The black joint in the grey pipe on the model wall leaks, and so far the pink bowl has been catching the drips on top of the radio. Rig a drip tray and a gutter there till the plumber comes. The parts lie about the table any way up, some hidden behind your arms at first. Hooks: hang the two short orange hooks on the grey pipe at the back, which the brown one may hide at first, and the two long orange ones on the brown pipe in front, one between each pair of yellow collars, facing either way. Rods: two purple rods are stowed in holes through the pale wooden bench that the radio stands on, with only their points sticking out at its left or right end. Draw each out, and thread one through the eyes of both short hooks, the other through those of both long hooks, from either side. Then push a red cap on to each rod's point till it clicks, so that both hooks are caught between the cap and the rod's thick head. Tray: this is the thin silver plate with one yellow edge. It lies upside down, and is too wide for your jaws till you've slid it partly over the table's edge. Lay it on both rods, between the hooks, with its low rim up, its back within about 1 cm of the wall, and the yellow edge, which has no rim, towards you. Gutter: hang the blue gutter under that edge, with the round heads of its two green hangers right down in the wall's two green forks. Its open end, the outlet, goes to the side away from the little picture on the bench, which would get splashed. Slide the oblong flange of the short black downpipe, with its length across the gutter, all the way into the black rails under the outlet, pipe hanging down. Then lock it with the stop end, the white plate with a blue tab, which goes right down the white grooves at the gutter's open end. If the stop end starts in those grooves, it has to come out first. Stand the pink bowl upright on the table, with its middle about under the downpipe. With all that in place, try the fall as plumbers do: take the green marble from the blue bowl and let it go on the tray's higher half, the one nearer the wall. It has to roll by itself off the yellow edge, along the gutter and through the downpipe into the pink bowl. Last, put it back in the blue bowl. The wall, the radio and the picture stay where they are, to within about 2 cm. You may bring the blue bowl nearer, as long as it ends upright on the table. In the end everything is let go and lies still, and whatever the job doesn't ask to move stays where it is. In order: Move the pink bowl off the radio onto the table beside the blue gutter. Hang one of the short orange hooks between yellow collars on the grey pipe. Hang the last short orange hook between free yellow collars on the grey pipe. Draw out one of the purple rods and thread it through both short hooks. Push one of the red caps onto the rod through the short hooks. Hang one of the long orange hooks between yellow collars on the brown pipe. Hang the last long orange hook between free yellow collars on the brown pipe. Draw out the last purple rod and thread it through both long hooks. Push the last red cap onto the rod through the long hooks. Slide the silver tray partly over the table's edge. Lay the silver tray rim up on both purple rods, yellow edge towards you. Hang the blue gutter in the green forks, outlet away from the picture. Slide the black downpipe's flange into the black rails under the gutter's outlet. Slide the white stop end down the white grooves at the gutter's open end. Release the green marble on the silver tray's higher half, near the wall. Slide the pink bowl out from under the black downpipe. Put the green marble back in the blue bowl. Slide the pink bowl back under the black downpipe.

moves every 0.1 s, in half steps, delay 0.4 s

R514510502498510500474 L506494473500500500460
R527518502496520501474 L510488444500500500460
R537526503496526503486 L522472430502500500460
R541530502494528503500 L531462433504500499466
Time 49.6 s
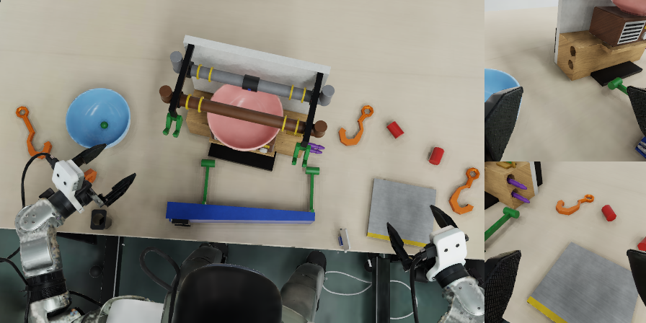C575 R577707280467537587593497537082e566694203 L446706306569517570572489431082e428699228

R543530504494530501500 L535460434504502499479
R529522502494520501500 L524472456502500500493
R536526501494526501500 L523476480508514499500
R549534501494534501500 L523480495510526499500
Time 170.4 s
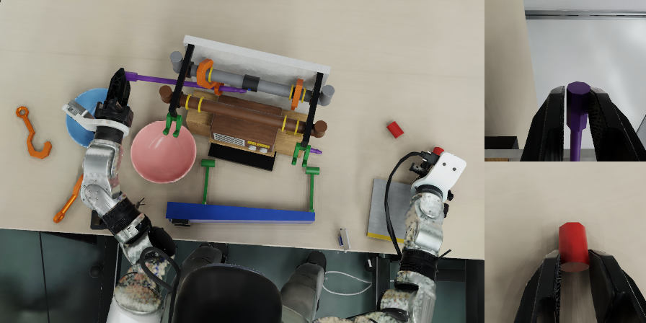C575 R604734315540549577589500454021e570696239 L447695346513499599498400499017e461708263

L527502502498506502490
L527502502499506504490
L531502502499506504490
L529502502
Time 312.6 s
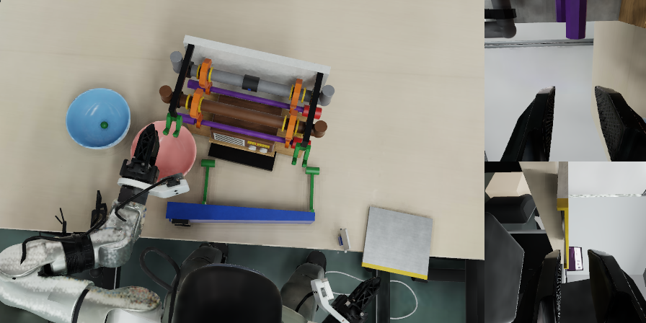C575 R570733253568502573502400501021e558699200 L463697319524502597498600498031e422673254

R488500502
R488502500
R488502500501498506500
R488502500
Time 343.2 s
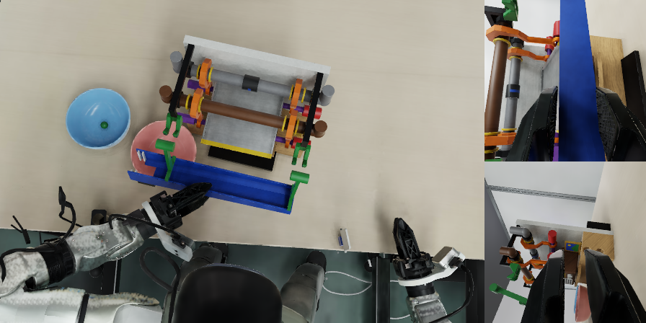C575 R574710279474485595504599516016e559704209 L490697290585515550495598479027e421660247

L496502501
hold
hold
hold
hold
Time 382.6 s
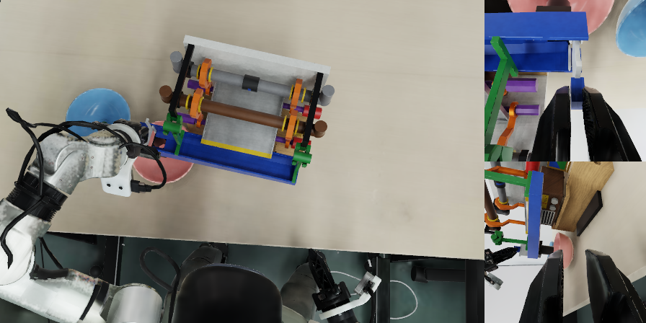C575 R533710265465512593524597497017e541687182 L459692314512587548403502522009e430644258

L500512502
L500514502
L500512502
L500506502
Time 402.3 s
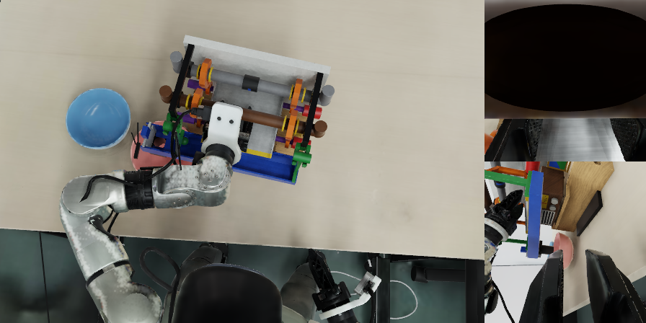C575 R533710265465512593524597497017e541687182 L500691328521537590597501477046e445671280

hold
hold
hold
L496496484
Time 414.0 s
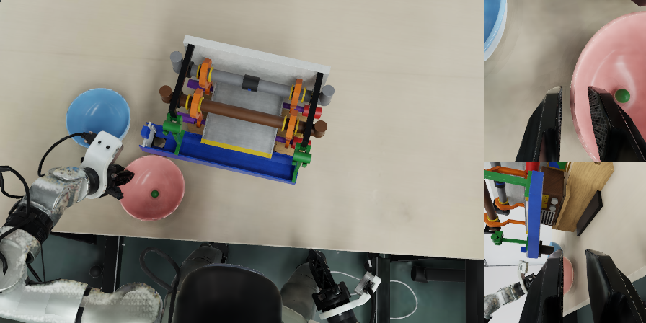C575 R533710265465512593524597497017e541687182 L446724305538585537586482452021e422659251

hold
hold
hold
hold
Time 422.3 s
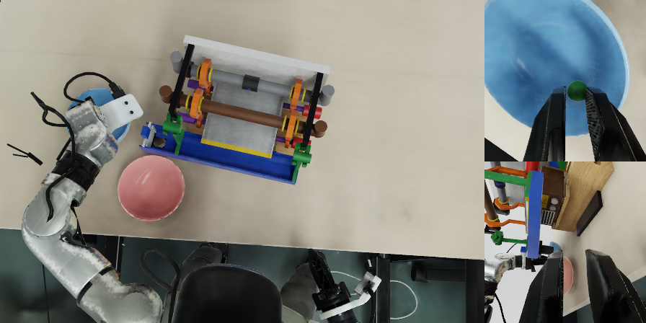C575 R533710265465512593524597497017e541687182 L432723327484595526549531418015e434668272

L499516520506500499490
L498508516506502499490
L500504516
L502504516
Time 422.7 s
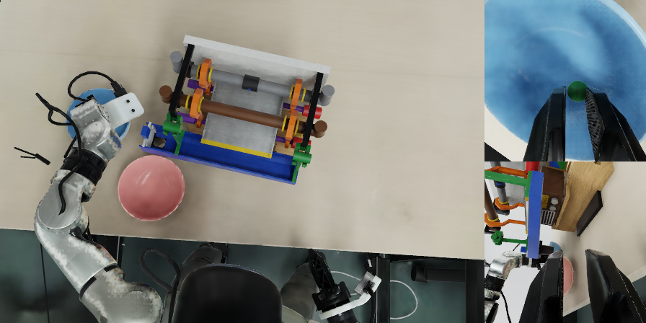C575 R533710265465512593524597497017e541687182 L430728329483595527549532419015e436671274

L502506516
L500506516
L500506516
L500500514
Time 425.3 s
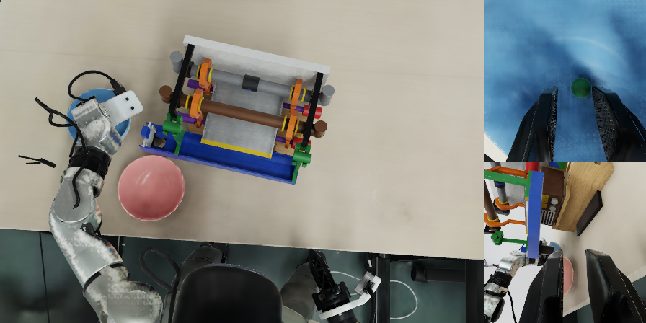C575 R533710265465512593524597497017e541687182 L429732332483594529550533420027e439674276

L511426480504498499492
L518428469500490488504
L520436459495480477507
L523446452493474469500
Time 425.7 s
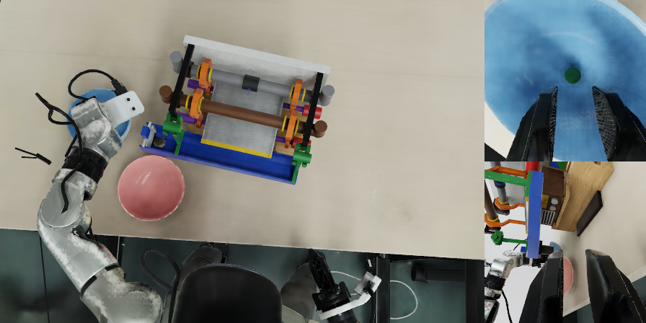C575 R533710265465512593524597497017e541687182 L431724329483595528549533419025e436670274

L523448452495472466500
L523462450493472465500
L525472452493472465500
L526490454493472465492
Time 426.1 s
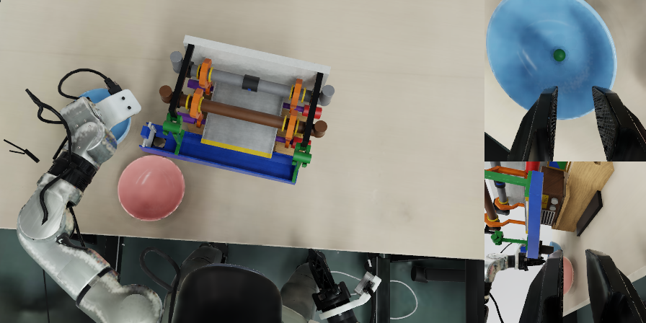C575 R533710265465512593524597497017e541687182 L434713322491597523559524423027e432664270

L526504454495472466492
L518502473499480478500
L518500483501486482500
L512504488502486484500
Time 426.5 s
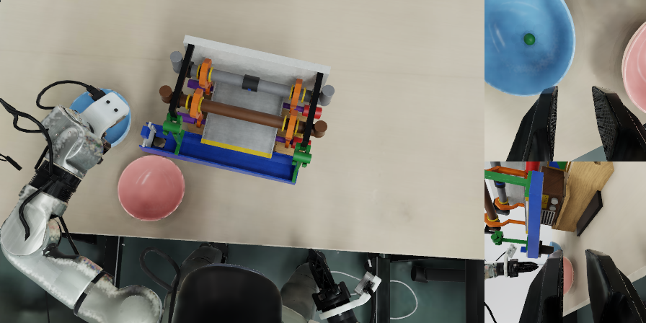C575 R533710265465512593524597497017e541687182 L437710312507598516575505434024e428661265

L510510482500486484500
L508504489502488488500
L507500493505490489500
L505500495505492491500
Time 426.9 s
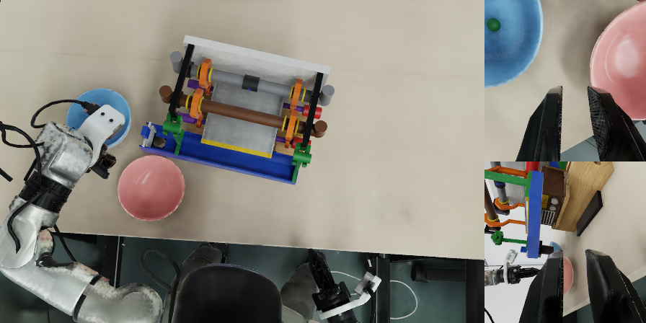C575 R533710265465512593524597497017e541687182 L440713306518597513582493443020e426662262

L504498497505492491500
L504500499505492493500
L504502497503492493500
L502498500503494495500
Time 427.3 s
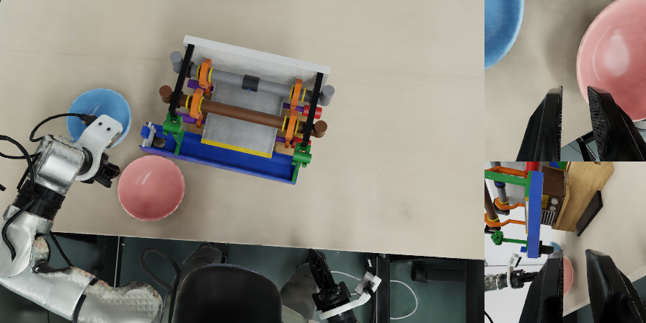C575 R533710265465512593524597497017e541687182 L441715303524596513584486448020e424663259

L499494504504496497500
L495492507
L495492507
L495492507
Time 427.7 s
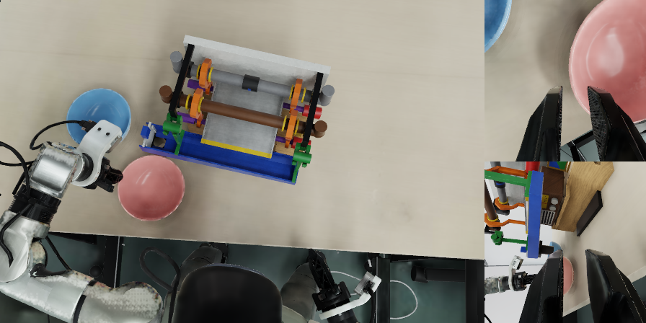C575 R533710265465512593524597497017e541687182 L443717301528595513585481451020e424663258

L495492507
L495494505
L496496503
hold
hold
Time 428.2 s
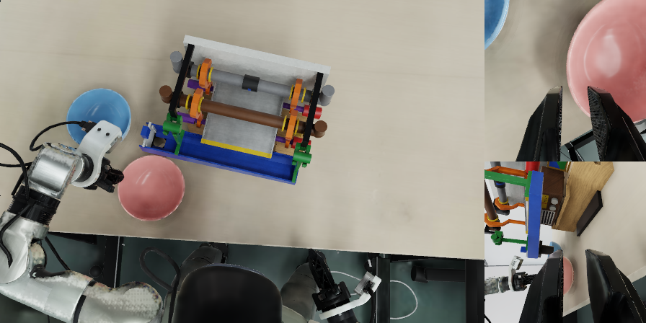C575 R533710265465512593524597497017e541687182 L443716301529595514585481451020e423663257

hold
hold
L505516503
L509530507
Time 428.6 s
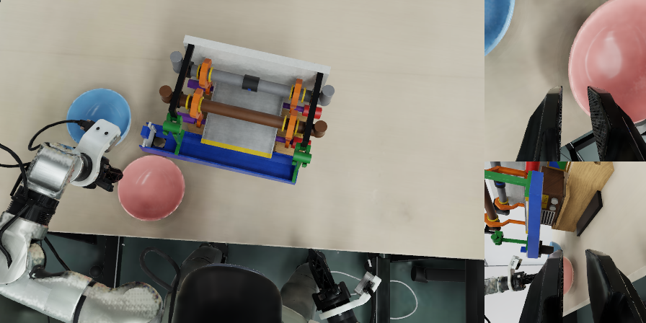C575 R533710265465512593524597497017e541687182 L442716302528595515586482452020e423663257

L511530508
L509524509
L507522507
L509522505
L507518505
L507518503
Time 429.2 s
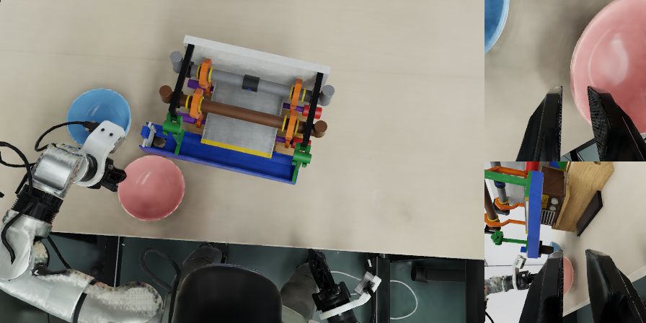C575 R533710265465512593524597497017e541687182 L443720303528595515586483452020e424665258

L507518503
L506520501
L506514501
L504510499
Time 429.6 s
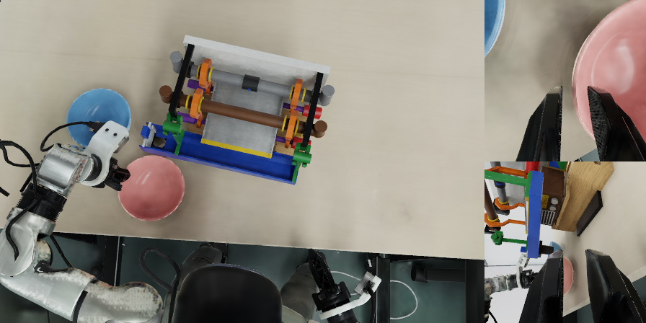C575 R533710265465512593524597497017e541687182 L444723304528595515586483451020e424667259

L504506499
L504504497500500498480
L504504497500500498480
L504504497500500498494
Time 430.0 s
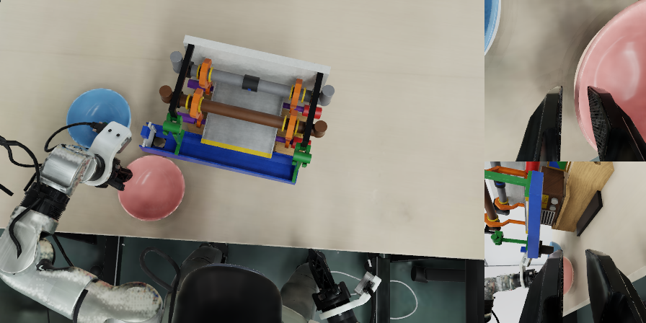C575 R533710265465512593524597497017e541687182 L445725304528595515586483452020e424668260

hold
hold
hold
hold
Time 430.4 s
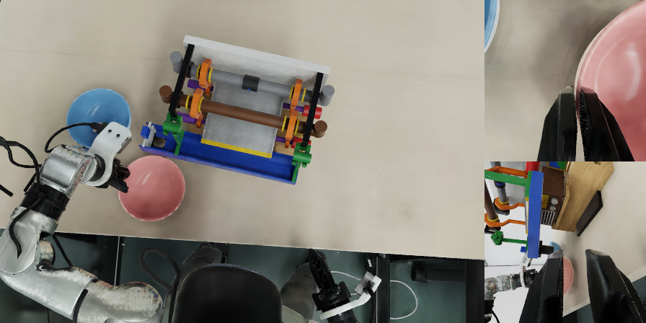C575 R533710265465512593524597497017e541687182 L445725304528595515586482452004e424668260

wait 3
L504502514
L510500527500502500497
L510502539
L502502540
L500504542
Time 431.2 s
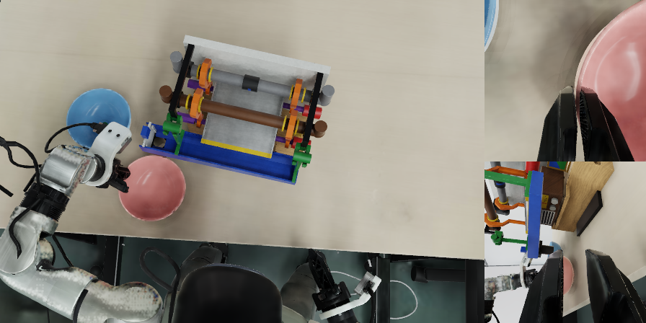C575 R533710265465512593524597497017e541687182 L446725305529594516586481452004e425669261

L500502540
L496502527
L493502523
L497502523
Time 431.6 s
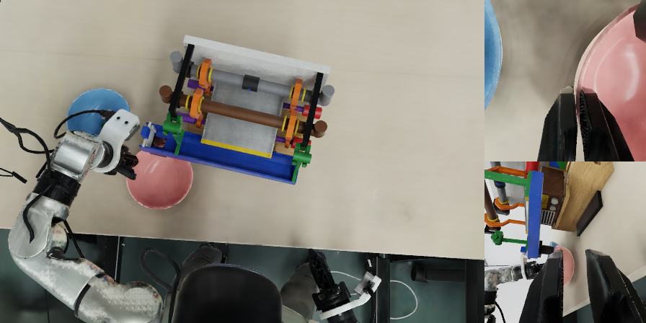C575 R533710265465512593524597497017e541687182 L449725312531594515585481450004e429670267

L500500526
L499502520
L499500518
L499500518
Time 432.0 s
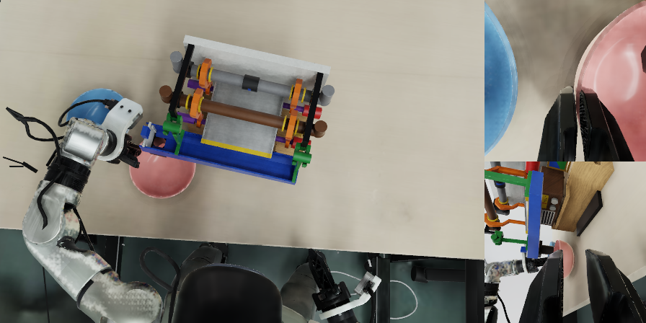C575 R533710265465512593524597497017e541687182 L450725317531594515585480451004e432671271

L499500518
L499500518
L498500514
L497500508503502504518
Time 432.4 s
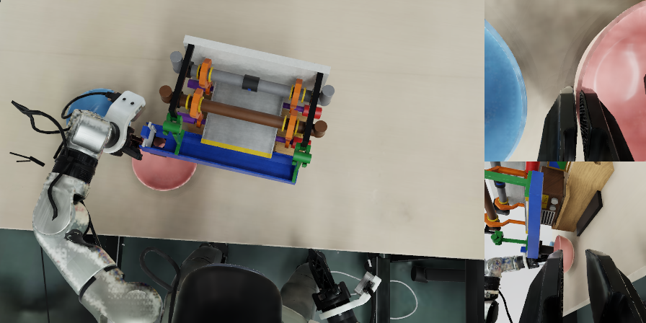C575 R533710265465512593524597497017e541687182 L451725320530594515585480451004e436671274

L497500505503502504518
L498500502500502502513
L496498503
hold
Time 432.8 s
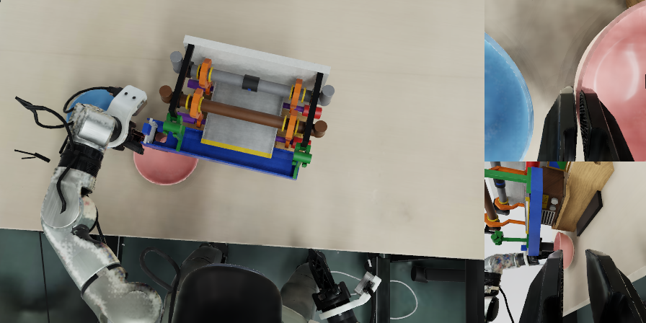C575 R533710265465512593524597497017e541687182 L451725322530594515585481452008e438671276

hold
hold
hold
hold
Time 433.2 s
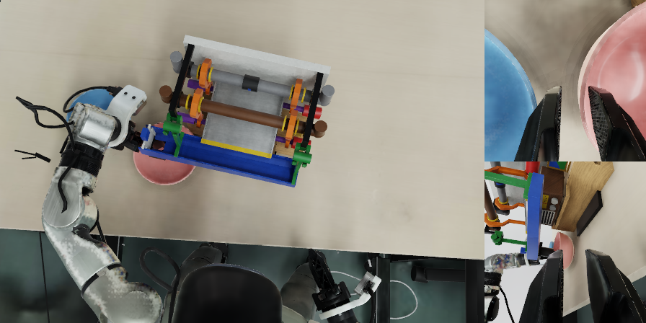C575 R533710265465512593524597497017e541687182 L451726323529594515585482451021e438671276

hold
hold
L498486498
L493472495
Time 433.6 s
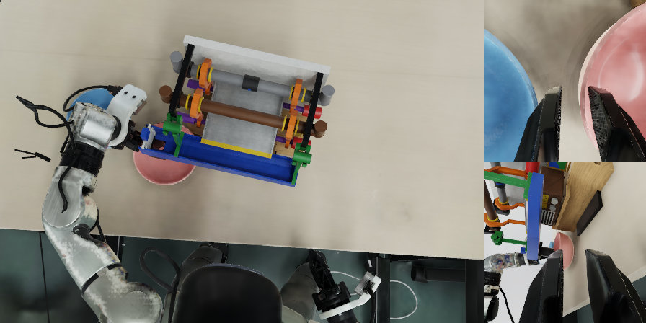C575 R533710265465512593524597497017e541687182 L451725323529594515585482451021e438671276

L482458484
L475452477
L465470456
L459490441498502500500
L469500442
L481496452502504498500
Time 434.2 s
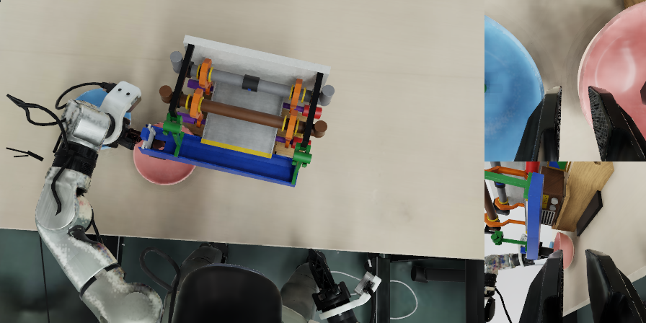C575 R533710265465512593524597497017e541687182 L448718322529594517585482451021e435668273

L480496456
L478498459
L485498468
L488498475
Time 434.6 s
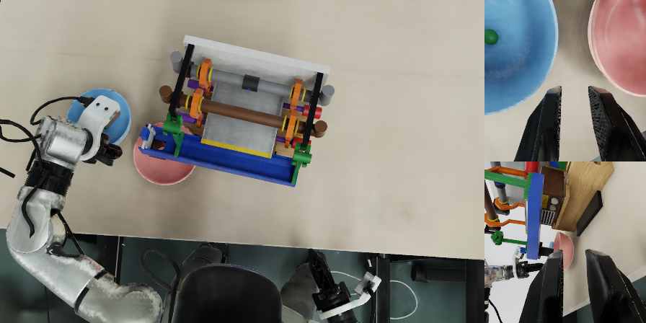C575 R533710265465512593524597497017e541687182 L440717312527595515586483451021e428665265

L494498485
L494498487
L492498487
L490498485
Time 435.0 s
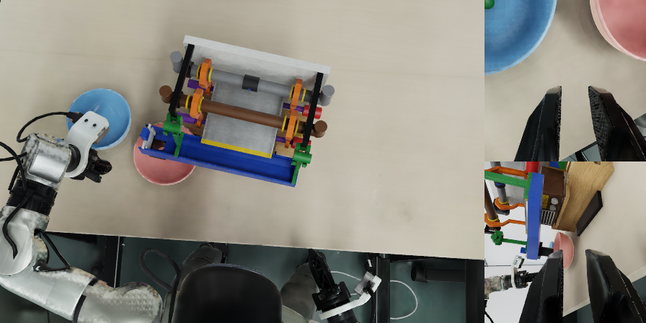C575 R533710265465512593524597497017e541687182 L436717305527595515586483451021e424663259

L490500485
L490500485
L490500485
L492500489
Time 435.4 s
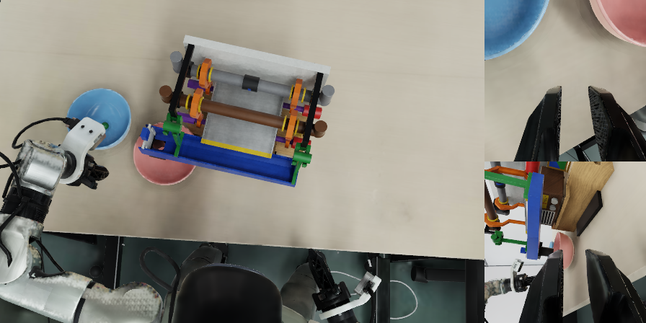C575 R533710265465512593524597497017e541687182 L435717303528595515585483450021e423662256

L495502491
L497502494
L497502494
L497502496
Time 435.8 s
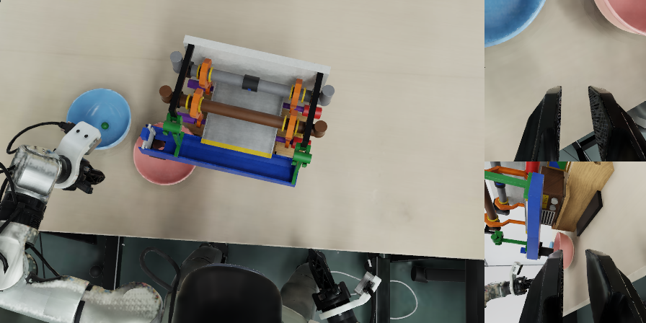C575 R533710265465512593524597497017e541687182 L433717301528595516585483450021e423661254

L495502497
L496500499
hold
hold
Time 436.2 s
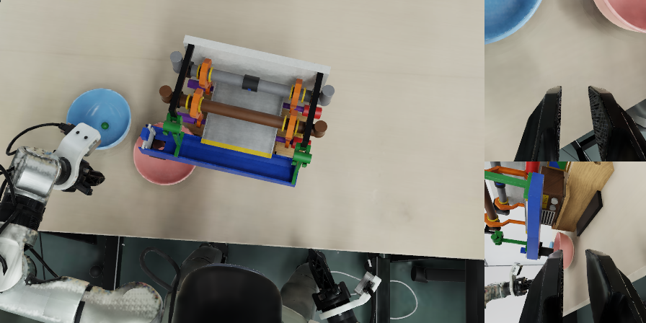C575 R533710265465512593524597497017e541687182 L433717300529595515585483450021e422660254

hold
hold
hold
hold
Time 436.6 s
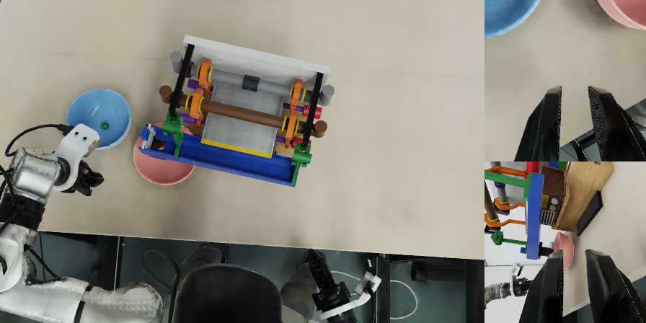C575 R533710265465512593524597497017e541687182 L433717300528595515585483450021e422660253

hold
hold
hold
hold
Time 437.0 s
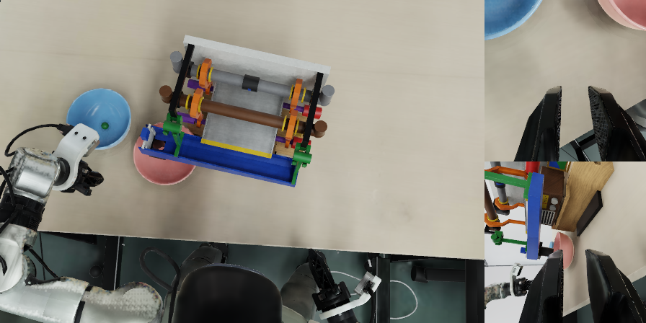C575 R533710265465512593524597497017e541687182 L433717300528595516585483450021e422660253

hold
hold
hold
hold
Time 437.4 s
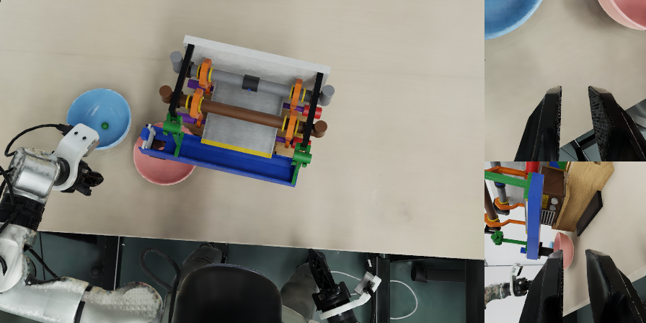C575 R533710265465512593524597497017e541687182 L433717300528595516585483450021e422660253

done
